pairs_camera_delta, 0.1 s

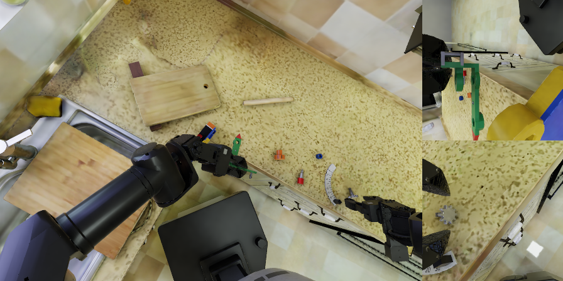R 561 225 828, 14 0 99, -98 15 14, 55. L 106 92 684, 66 30 69, 26 -95 16, 6. Camera 799, 14 -19 -97

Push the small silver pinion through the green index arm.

R: position x=-1 y=-1 z=+4 rotation rx=+0.1 ry=-0.2 rz=-0.1 grip=-1 | L: position x=+0 y=+0 z=+0 rotation rx=+0.0 ry=+0.1 rz=+0.0 grip=-6
